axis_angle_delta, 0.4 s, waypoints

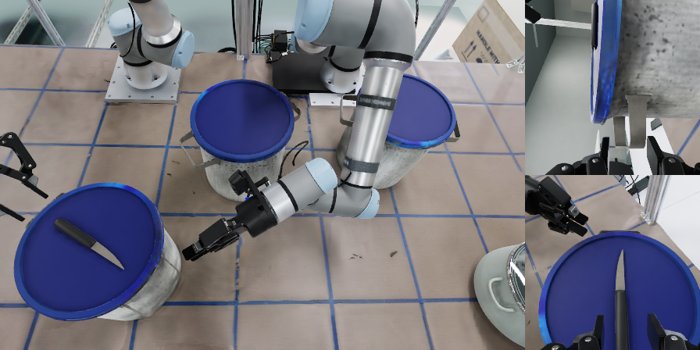R 678 -331 366, 28 50 -82, 87 -50 0, 41. L 722 -96 230, 48 -86 -17, -16 10 -98, 37. Camera 867 4 795, -49 6 -87, 2 100 6

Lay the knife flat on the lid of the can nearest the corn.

right position: -0.2 -0.3 0.8; rotation: -0.60 -0.54 0.59 0.2; gripper: 4.0
left position: 0.0 0.0 0.0; gripper: 3.6
